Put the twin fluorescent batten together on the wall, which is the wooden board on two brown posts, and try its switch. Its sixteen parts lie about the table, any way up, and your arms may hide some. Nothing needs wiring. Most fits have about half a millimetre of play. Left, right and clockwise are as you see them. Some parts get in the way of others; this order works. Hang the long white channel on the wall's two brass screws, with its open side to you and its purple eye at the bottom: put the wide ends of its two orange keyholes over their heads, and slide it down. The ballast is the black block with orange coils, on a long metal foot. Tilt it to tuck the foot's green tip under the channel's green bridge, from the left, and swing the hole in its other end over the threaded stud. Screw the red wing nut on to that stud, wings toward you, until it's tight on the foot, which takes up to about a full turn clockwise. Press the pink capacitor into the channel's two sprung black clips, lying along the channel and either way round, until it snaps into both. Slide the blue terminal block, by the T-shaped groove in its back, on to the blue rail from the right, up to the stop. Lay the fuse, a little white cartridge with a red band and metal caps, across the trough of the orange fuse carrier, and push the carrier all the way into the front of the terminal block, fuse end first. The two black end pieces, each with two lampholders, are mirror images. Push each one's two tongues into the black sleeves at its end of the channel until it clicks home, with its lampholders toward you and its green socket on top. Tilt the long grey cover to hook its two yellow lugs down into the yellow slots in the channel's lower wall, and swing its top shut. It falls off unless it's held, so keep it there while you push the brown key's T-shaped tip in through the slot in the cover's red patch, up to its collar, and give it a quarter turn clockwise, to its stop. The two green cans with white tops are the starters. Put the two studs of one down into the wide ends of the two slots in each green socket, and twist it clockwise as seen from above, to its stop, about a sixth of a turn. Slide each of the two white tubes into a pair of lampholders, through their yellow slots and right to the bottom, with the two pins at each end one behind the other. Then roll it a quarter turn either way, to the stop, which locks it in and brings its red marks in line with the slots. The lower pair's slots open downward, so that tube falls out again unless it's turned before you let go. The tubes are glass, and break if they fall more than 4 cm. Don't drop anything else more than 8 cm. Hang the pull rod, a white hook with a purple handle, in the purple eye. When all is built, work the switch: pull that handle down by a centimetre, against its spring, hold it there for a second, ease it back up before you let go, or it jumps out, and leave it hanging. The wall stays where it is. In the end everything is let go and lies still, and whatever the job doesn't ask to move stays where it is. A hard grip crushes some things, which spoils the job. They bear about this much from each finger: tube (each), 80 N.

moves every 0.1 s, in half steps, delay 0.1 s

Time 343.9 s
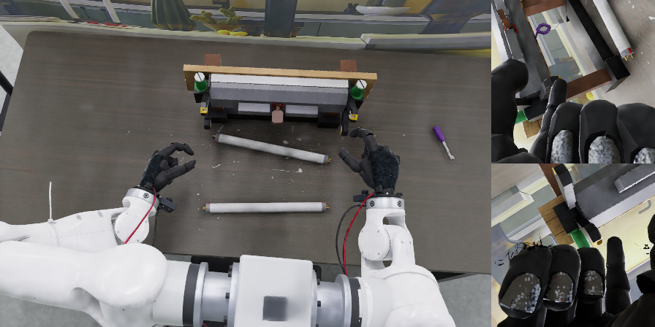C570 R565742352419518557447523418030e582745216 L473764349594489531478549584030e391696278

R461548484486488475500 L499542458473490492500
R467538486489490481500 L502534464480492493500
R467538492489490483500 L502534466482492495500
R460552496485488477500 L502540460475490491500
R466544498487490481500 L502536464480492493500
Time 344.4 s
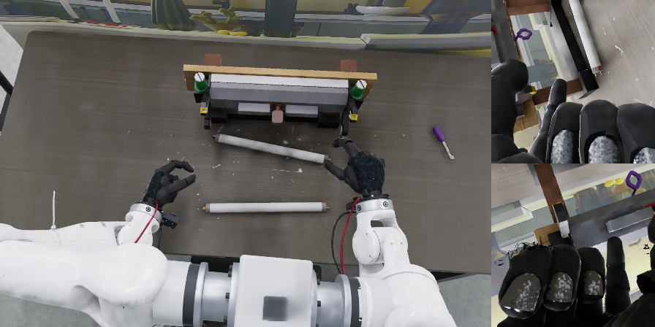C570 R557753349420539547459523412030e586744216 L472773340591490541475565572030e391697278

R466542504489492483500 L503516482492496496500
R460552506487492477500 L502504496e500504492
R460546506487492481500 Le497502490
R461544514487492483500
R461552520487492481500
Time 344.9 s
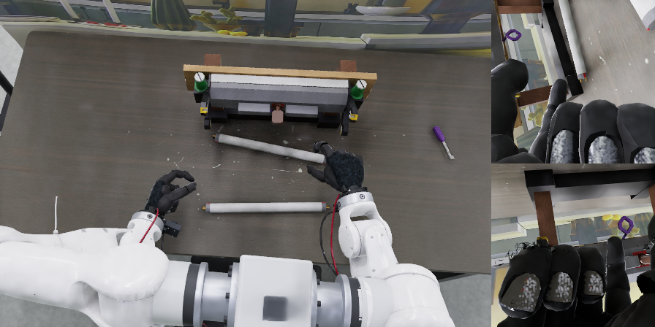C570 R549764351427558536470519407030e589747222 L472776337589491544475570567030e391699278

R457556523487492481500
R460554530487494483500
R460552538487496485500
R462550540487498485500
R472534528491498490500
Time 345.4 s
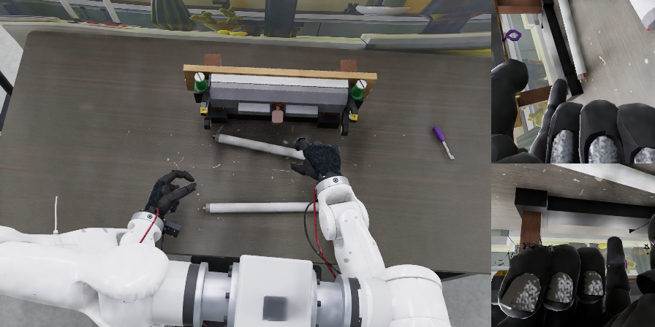C570 R540778358437573525477513404030e587754235 L472776337589491544475570567030e391699278

R472534530491498490500
R472546538489498489500
R467546544487498489500
R476534531491500490500
R480526527494500492500
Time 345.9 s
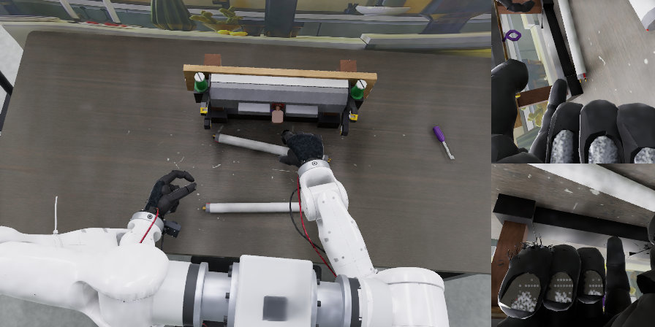C570 R533787367444581518479507403030e581758248 L472777337589491544475570567030e391699278

R481530523492498492500
R483526523494498494500
R485520519496500496500
R487518513496500496500
R489516511496500496500
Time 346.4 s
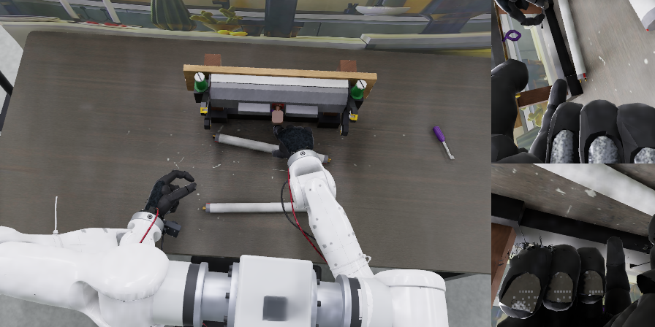C570 R529793372448585514479503402030e578759257 L472777337589491544475570567030e391699278

R492514508
R492512508496500498500
R492512508496500496500
R492510508
R494508504
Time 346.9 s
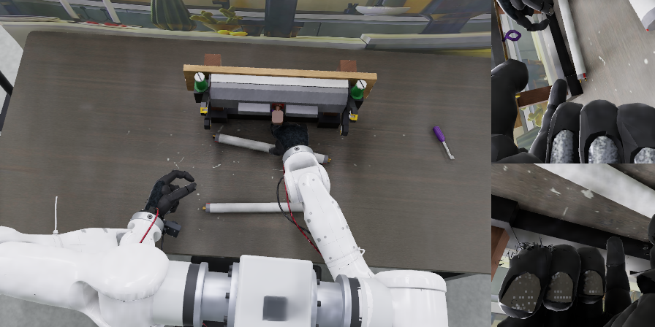C570 R528796375451586512479501402030e576759260 L472777337589491544475570567030e391699278

R498506502
hold
hold
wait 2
R496518500498498500506
R496534500498498500506
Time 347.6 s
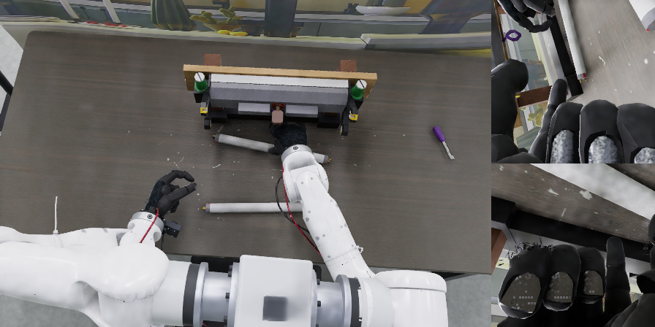C570 R527797375451586511480501402033e575759261 L472777337589491544475570567030e391699278

R496540498
R496534498
R496528498
R498516498
R498514498
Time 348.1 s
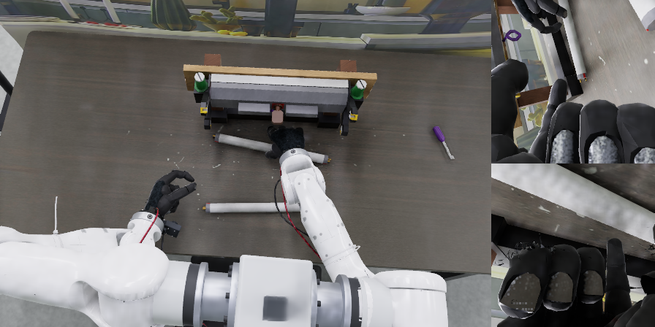C570 R526805375451587510480500402035e574759262 L472777337589491544475570567030e391699278

R498514500
R498516500
R498516500
R496516500
R498514498
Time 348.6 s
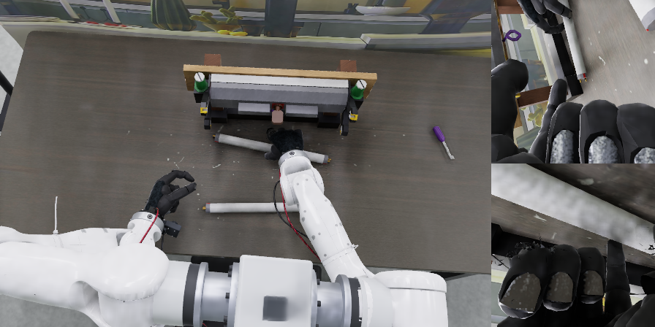C570 R526808375451587510480500402035e574759262 L472777337589491544475570567030e391699278

R498506498
hold
hold
hold
R500500500500500500463
R500500500500500500463
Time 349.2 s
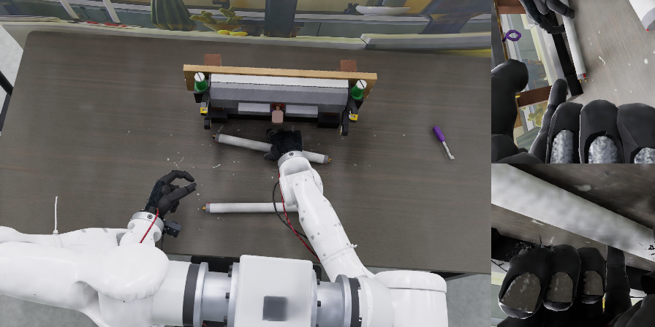C570 R526809375451587510480500402020e573759262 L472777337589491544475570567030e391699278

R500500500500500500484
R500502500500500500484
R500500500500500500484
R500484500
R500466500
R500452502
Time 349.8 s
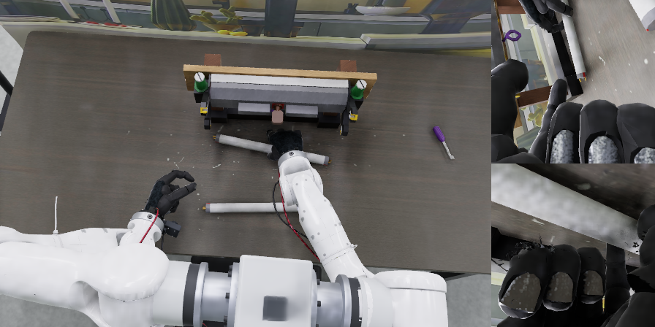C570 R526806375451587510480500402020e574759262 L472776337589491544475570567030e391699278

R500452500
R500472500
R500488500
hold
hold
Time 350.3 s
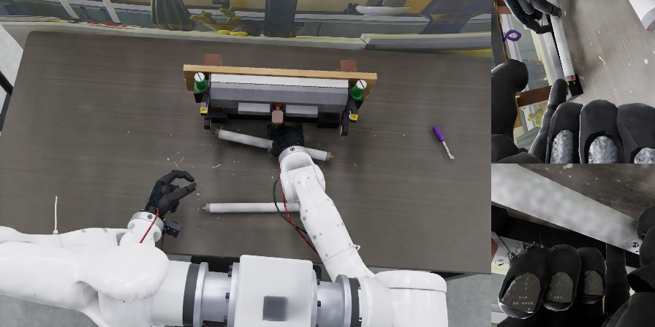C570 R526800375451587510480500402020e575759261 L472776337589491544475570567030e392699278

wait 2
R509488477490500503490 L522482505490494497506
R517476453478500507490 L547464509482488495506
R521468455479500509490 L557452515483486491500
R523464455479500509490 L559454515481486489500
R525464446475502510490 L561454514479484491500
R521468457481502509490 L557456513485488491500
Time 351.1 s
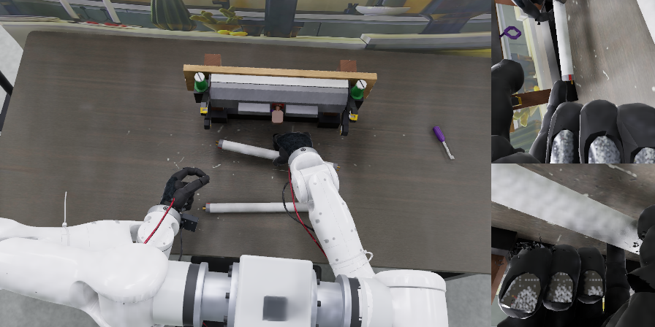C570 R529795364445584493481480404020e577759258 L482770339583496556471582550035e393701282

R521468457481500509490 L555464511485490491500
R525466446475500510490 L551474511479486491500
R523468457481502509490 L549472509483488491500
R524468459481502509490 L545478507486488493500
R525468446475500510490 L544486505480484493500
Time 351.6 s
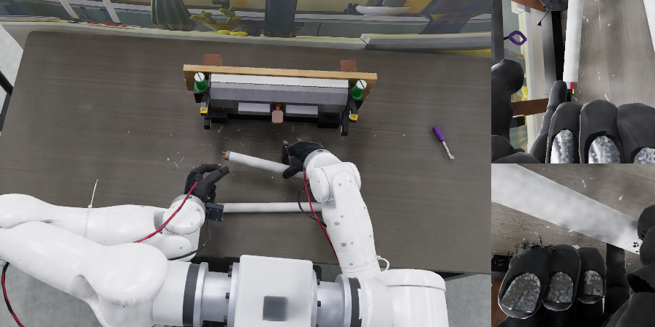C570 R534787351439575477484459410020e579758255 L494764341575501566471590532035e399707294

R523470457478502507490 L540486506483488491500e534534538
R513484481492502504490 L544486505481486491500e540536538
R504496498 L546500501473480492500
Re516498503 L556500503473480488500
Re518498507 L545500511476480493500
